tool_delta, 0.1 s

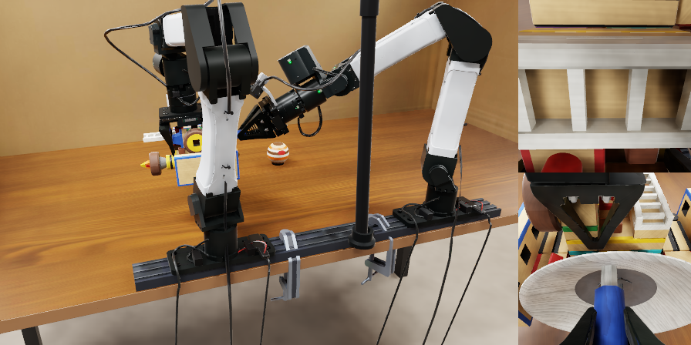R -37 325 952, -87 48 -14, -16 1 99, 17. L -152 347 920, 6 100 3, 98 -6 18, 63. Camera 517, 0 40 92, 100 1 0

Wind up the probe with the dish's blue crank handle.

R465458505508494501483 L506506498496502500460
